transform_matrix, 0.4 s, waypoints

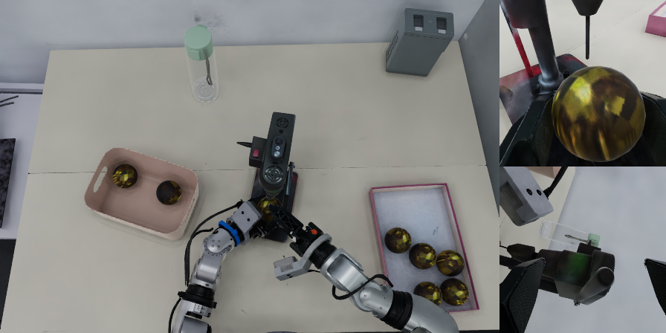R 317 3 216, 69 70 -17, -3 27 96, 80. L 386 8 46, 63 -74 -24, -76 -65 1, 57. Camera 55 58 1079, 39 0 -92, 3 -100 1
right matrix: -0.721 -0.027 0.692 0.317 0.662 0.266 0.700 0.003 -0.203 0.964 -0.174 0.216; gripper: 0.080
left matrix: 0.167 -0.758 0.630 0.386 -0.175 -0.652 -0.738 0.008 0.970 0.013 -0.242 0.046; gripper: 0.057

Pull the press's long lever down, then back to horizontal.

right matrix: -0.719 -0.027 0.694 0.317 0.665 0.263 0.699 0.004 -0.201 0.964 -0.171 0.215; gripper: 0.015
left matrix: 0.176 -0.758 0.628 0.385 -0.175 -0.652 -0.738 0.009 0.969 0.021 -0.247 0.046; gripper: 0.049
